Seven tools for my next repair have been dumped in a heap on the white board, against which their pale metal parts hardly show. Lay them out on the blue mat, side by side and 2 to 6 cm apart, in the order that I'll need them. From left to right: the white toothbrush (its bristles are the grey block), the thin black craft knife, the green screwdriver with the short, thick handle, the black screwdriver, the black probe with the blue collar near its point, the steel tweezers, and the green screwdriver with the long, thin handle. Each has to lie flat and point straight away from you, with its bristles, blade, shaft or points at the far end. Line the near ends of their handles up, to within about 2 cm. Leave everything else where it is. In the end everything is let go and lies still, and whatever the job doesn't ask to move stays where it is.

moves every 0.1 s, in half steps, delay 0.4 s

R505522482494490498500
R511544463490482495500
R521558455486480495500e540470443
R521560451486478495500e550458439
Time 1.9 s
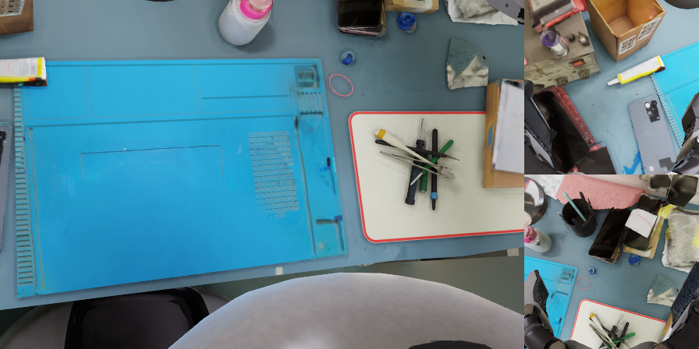C568 R628635340473561575594500533121e655644231 L462659307519558579597500476121e473647186

R527562452487480489500
R521560451487480491500
R518558451487478491500e535458458
R521558453487480491500e541450461
R523562452487478489500
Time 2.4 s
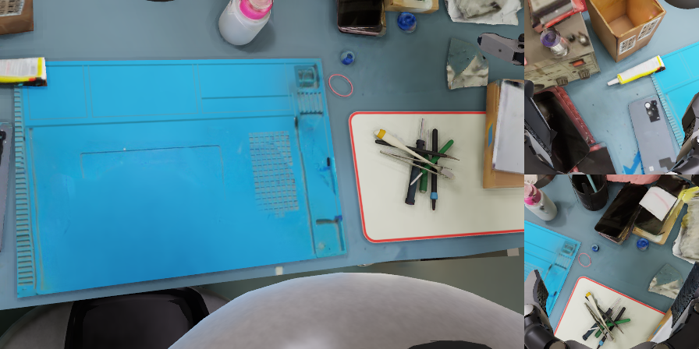C568 R630645331463567564587500550121e661639222 L462659307519558579597500476121e473647186

R519560451487478491500
R517556453489480491500e522466475
R519556453491480489500e524460476
R522560449489478487500
R519558451489478489500
